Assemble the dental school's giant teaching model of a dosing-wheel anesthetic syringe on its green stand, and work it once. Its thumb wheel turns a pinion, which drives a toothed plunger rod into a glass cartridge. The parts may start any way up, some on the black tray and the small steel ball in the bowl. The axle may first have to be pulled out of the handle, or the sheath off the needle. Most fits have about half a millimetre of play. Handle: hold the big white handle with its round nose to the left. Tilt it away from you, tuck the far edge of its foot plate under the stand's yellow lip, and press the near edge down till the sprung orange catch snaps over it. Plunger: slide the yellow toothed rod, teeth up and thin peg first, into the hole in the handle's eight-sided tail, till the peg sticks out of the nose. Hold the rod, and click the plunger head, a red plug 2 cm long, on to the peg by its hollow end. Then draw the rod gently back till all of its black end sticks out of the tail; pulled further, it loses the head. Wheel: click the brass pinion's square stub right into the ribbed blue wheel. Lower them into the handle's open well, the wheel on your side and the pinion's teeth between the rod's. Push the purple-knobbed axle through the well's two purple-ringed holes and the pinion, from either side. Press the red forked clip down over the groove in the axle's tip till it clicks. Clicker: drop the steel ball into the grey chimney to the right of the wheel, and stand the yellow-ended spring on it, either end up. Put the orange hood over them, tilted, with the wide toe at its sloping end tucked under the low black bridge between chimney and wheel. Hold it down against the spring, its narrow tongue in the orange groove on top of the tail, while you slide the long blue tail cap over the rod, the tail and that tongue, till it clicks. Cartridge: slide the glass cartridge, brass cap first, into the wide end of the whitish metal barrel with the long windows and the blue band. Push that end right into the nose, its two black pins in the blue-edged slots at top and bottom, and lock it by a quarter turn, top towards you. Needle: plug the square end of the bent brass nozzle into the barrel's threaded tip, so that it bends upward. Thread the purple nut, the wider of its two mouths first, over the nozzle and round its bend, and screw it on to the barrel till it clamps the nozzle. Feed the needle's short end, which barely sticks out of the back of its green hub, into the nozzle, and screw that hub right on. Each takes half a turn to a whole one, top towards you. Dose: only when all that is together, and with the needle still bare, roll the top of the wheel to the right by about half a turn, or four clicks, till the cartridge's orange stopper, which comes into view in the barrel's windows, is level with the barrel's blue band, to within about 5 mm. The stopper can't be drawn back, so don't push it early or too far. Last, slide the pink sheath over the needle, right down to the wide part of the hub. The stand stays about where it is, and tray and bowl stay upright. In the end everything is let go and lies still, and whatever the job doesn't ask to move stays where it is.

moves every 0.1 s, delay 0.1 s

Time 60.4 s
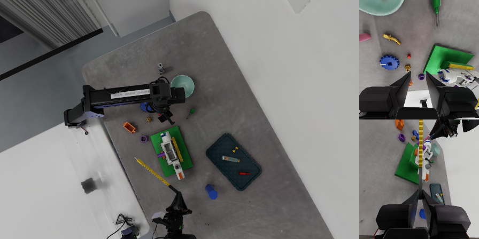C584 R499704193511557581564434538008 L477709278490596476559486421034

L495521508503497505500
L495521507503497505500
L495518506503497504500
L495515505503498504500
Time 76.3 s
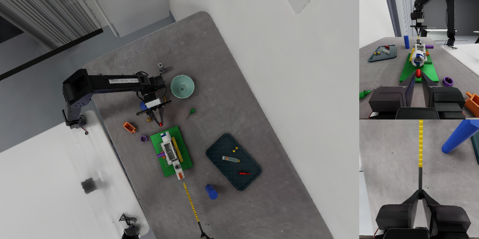C584 R526712145491596526593499536008 L479711267535525410407499464012

L501495497
L501495498
L501495498
L500496498
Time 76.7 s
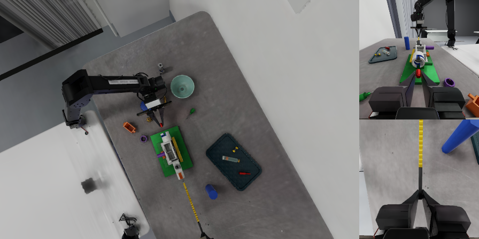C584 R526712145491596526593499536008 L479711266535524410407500463012

L500495498
L500495498
L500495498
L500496498
L500496498
L500495498
L500495498
L500496498
L500496498
L500496498
L500495498
L500495498
L500496499
L500497499
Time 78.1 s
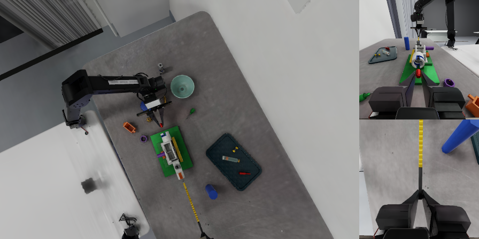C584 R526712145491596526593499536008 L479711266535524410407499463012

L500497499
L500497499
L500497499
L500497499
L500497499
L500497499
R500499500 L500497499
R501497500 L500497499
R500498501 L500497499
L500497499
R498500503
R497500506
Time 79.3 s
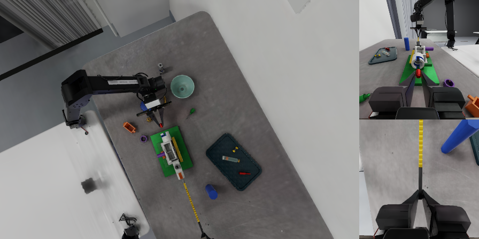C584 R526712145491596526593499536008 L479710266535524409407500464012

R497500507
R497500507
R497500507
R497500507
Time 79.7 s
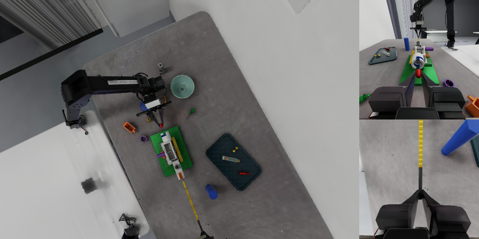C584 R525712147490596526593500536008 L479710266535524409407500464012

R497500508
R497500508
R497500507
R497499507
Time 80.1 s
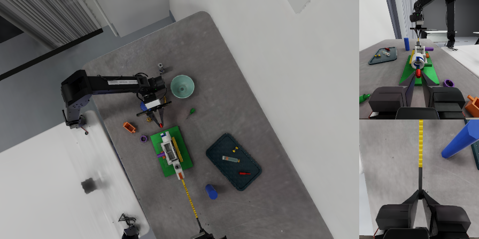C584 R524712150490596525593500536008 L479710266535524409407500464012

R497499508
R497500508
R498500506
R499500503
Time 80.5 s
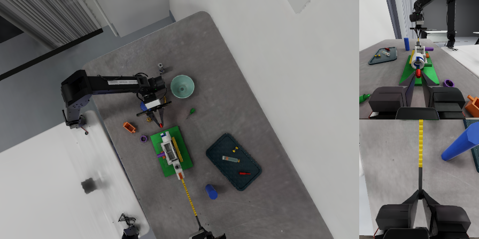C584 R523712152490596525593500536008 L479710266535524409407500464012

hold
hold
R494500515
R489500529
R489500533
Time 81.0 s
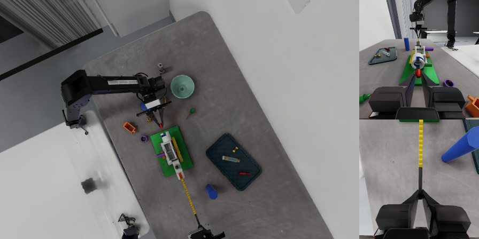C584 R522712155490596525593500536008 L479710266535524409407500464012

R488500532
R487500534501501500493
R488500532
R488500532
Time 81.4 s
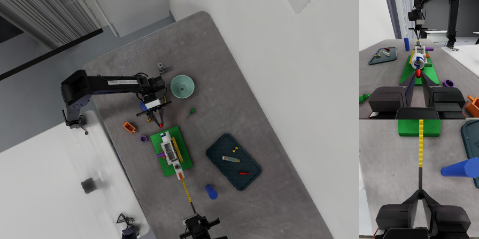C584 R517712168491596525593500537008 L479710266535524409407500464012

R487500533
R488499532
R492500520
R493500516
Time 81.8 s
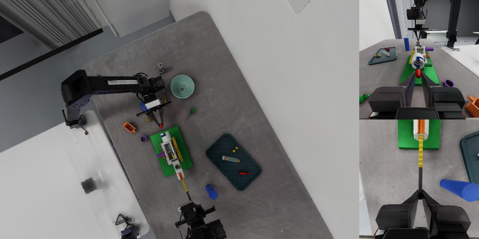C584 R513712179491597524593500537008 L479710266535524409407500464012

R494499516
R494499517
R495500514
R496500512
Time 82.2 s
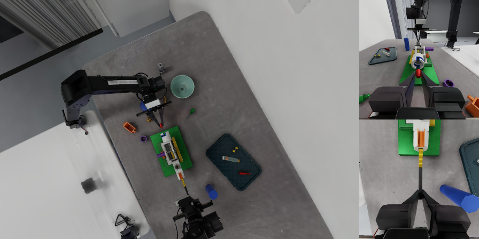C584 R511712184490597524593500537008 L479710266535524409407500464012

R497500510
R497500509
R497499509
R497499510
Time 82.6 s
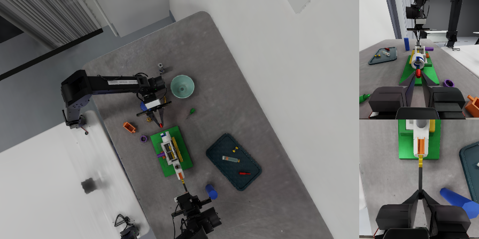C584 R509712187490596524593500536008 L479710266535524409407500464012

R498500508
R499500505
R500500503
hold
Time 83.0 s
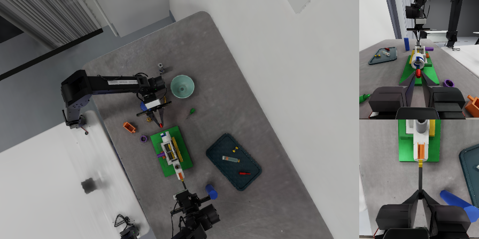C584 R509712189490596524593500536008 L479710266535524409407500464012

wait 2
R499500504
R498500507
R498500507
R498499507
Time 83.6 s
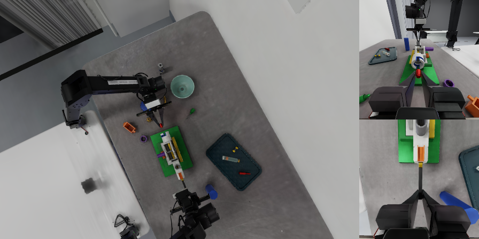C584 R508712190491596525593500536008 L479710266535524409407500464012

R497499508
R498500508501500500493
R498500508
R498499508
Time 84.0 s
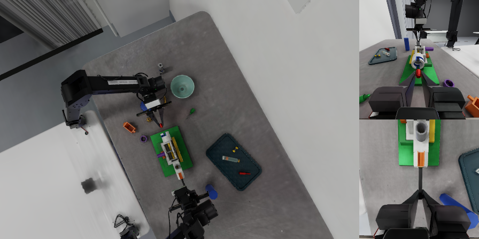C584 R507712193491596525593499536008 L479710266535524409407500464012

R498499508
R498499508
R497499509
R498500509
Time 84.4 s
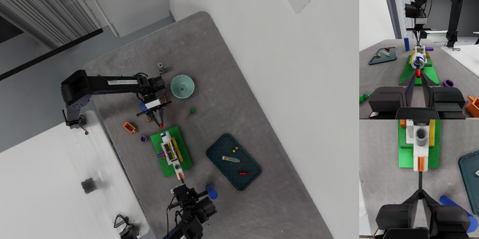C584 R506712195491596525593499536008 L479710266535524409407500464012

R498499509
R498499509
R498499509
R498499509
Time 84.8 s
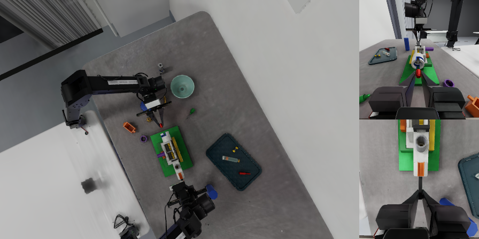C584 R505712197491596525593499536008 L479710266535524409407500464012

R498500509
R498500508
R498499508
R498499509
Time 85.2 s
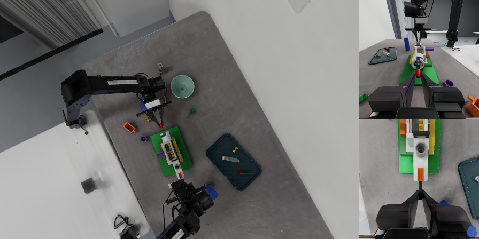C584 R504712200491596525593499536008 L479710266535524409407500464012

R498500509
R498500509
R498500509
R498500509
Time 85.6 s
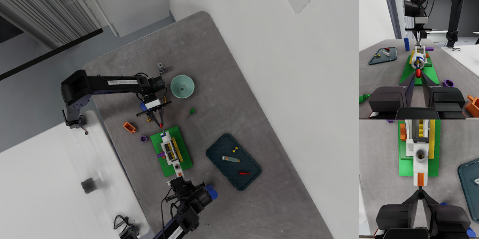C584 R503712202491596525593499536008 L479710266535524409407500464012

R499499506
R500500503
R500500502
R501500502
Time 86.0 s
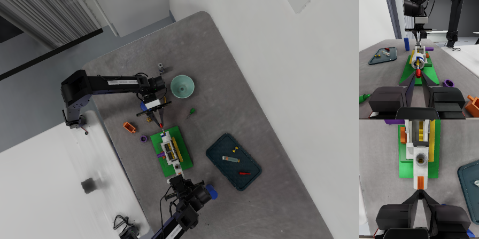C584 R503712204491596525593499536008 L479710266535524409407500464012

R501500502
R501500502
R501500502
R500500502
R500499502
hold
L501501501
L502502501
L502502501
L501502501
L502502498
L503501495
L503501494
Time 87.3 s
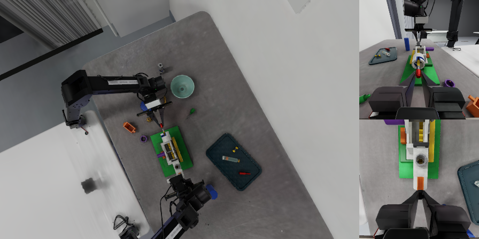C584 R503712204491596525593499536008 L479710265535523409407500464012

L503500494
L503500494
L503501495
L503500494
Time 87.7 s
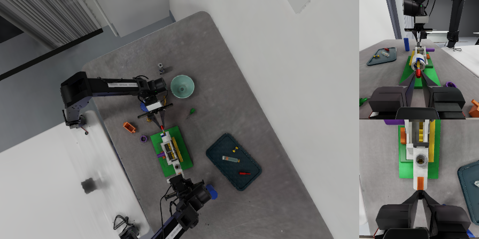C584 R503712204491596525593499536008 L480710263535523409407500464012

L503500494
L503500493
L502500493501502500490
L500499496
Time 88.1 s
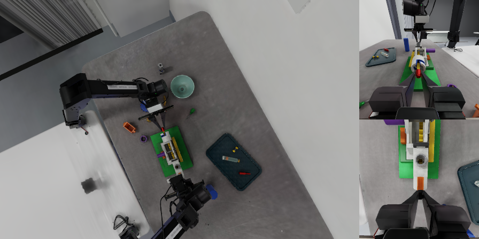C584 R503712204491596525593500536008 L481710261535524409407499464012

L500499495
L500498494499502499490
L500498494
L500498494
L500499497
L500500499500500499490
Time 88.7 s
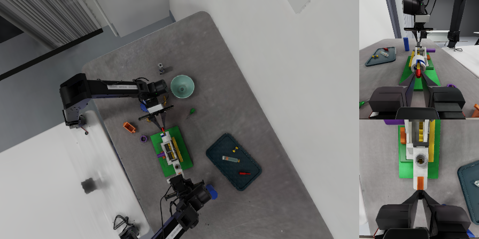C584 R503712204491596525593500536008 L481710261535524410407499464012

hold
hold
hold
hold
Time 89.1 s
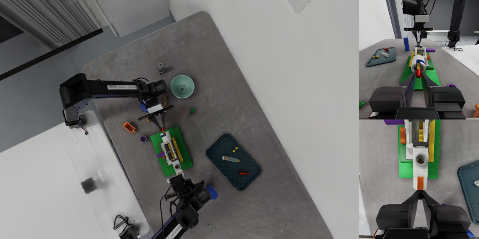C584 R503712204491596525593500536008 L481710261535524410407500464012

hold
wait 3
L500500499500500500514
L500500500500500500514
L500500501500500500511
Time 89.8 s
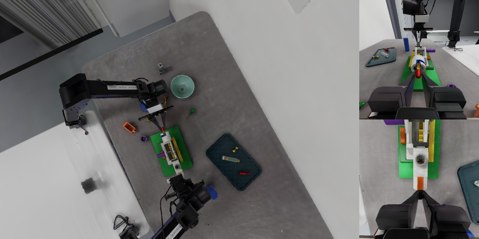C584 R503712204491596525593499536008 L481710260535524409407500464019

L500500504
L500501505
L501501505
L501501505
L501501505
L501501505
L501501505
L501501504
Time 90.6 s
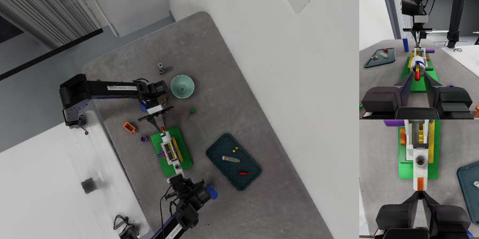C584 R503712204491596525593499536008 L481710260535524409407500464024

L500501502
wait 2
R503501493 L494496513502498502500
R505502488 L488491523503497503500
R505502486 L487490525503497503500
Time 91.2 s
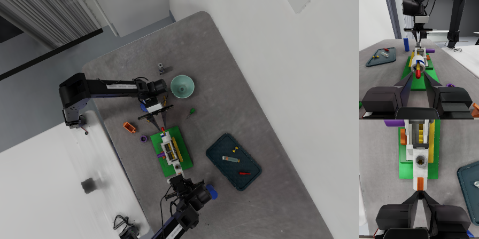C584 R503712204490596526593500536008 L480709263536525410407499463024

R506502483 L487490517505493505500
R507502481497500498493 L487491509507490507500
R505502485497500498493 L494493506506491505500
R504503486497500498493 L497495506505491506526
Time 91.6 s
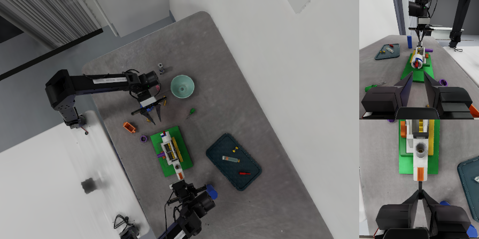C584 R505712199490596527593500536008 L475704269542532415411497455024

R505503485497500498493 L495497505505491507526
R505504485496500499493 L495494505505491505515
R504504486496500499493 L497495505504492504500
R503503489497500499493 L498499504503495503500
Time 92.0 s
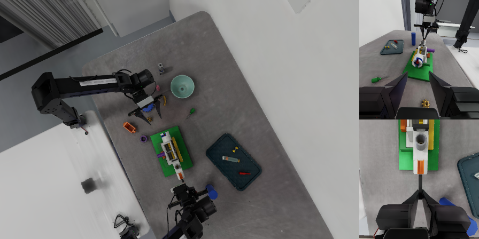C584 R506712196490596527593500536008 L473702270548539421416494446050

R503503490497500499493 L500501503502497502500
R503503489496500499493 L500502502
R503503489496500499493
R503503488496501499493
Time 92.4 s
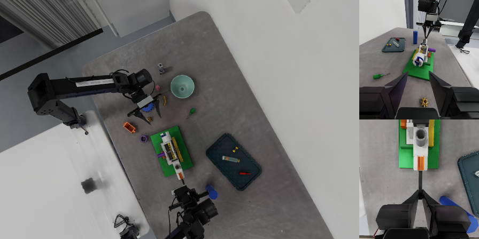C584 R507712194490596527593500536008 L473701271549541423418493443050

R502503490497501498493
R501503492497500498493
R501503494496500499493
R502504494496500499493
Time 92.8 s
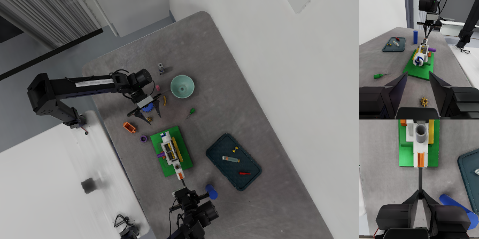C584 R507712193490596527593499536008 L473702271550541424418493443050

R501504494496500499493
R501503494496500499493
R501503494496500499493
R501503494496500499493
R501502497498500499515
R500500500500500500515
R500500500500500500512
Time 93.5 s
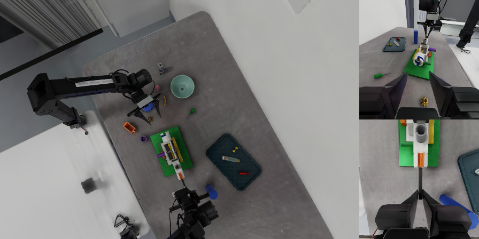C584 R507712193490596527593500536015 L473702271550542424418493443050

hold
R501501498
R501501498
R501501498
R501501498
R501501498
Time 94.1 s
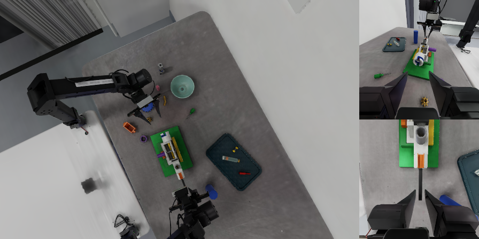C584 R507712193490595528593500536021 L473702271550542424418493443050

hold
hold
hold
R500486497500502499500 L496504506503496504537
